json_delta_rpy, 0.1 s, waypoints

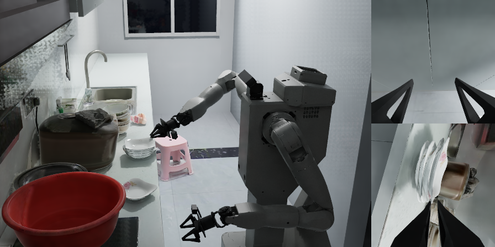R 573 -275 80, 85 43 -31, 21 25 94, 14. L 454 241 -188, 93 -1 -37, -1 -100 -1, 89. Camera 602 1793 902, -10 -93 -34, -99 10 0

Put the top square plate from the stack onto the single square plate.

{"right": {"position": {"x": 7.9, "y": 6.5, "z": -7.2}, "rotation": {"roll": -0.6, "pitch": 0.4, "yaw": -0.5}, "grip": 0.17}, "left": {"position": {"x": 0.0, "y": -0.1, "z": 0.0}}}
